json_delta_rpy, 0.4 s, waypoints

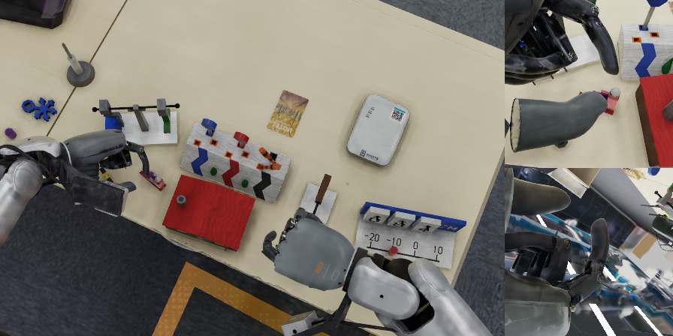R 325 33 241, 59 35 -73, -48 88 4, 24, tips -46 149 34, -12 174 84, -19 121 31, -40 123 35, -59 115 34. L 319 311 103, -14 -64 -76, -98 20 0, 25, tips 44 -120 86, 40 -151 119, 16 -111 61, -1 -116 67, -23 -112 66. Camera 140 -5 1228, 25 13 -96, 47 -88 0

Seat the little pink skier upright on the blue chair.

{"right": {"position": {"x": 0.0, "y": 0.0, "z": -0.2}, "grip": 0.43, "thumb": {"thumb_x": 0.3, "thumb_y": 0.2, "thumb_z": 0.0}, "index": {"index_x": 0.1, "index_y": -0.7, "index_z": 0.0}, "ring": {"ring_x": 0.0, "ring_y": 0.0, "ring_z": -0.1}}, "left": {"position": {"x": 26.2, "y": -2.6, "z": -38.0}, "rotation": {"roll": 0.6, "pitch": -0.2, "yaw": -1.3}, "grip": 0.33, "thumb": {"thumb_x": 0.0, "thumb_y": 0.0, "thumb_z": -0.1}, "index": {"index_x": 0.0, "index_y": 0.2, "index_z": -0.1}}}
